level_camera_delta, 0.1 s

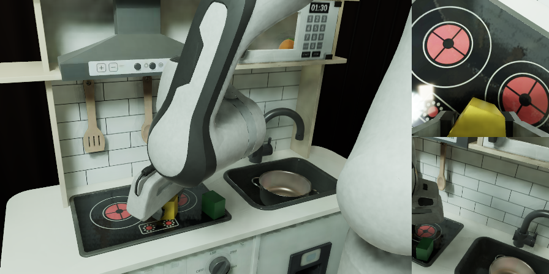R -59 371 551, -15 98 12, 48 -3 87, 38. Camera 397, 1 39 92, 100 -4 0

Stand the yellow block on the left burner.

R494478500500500500495
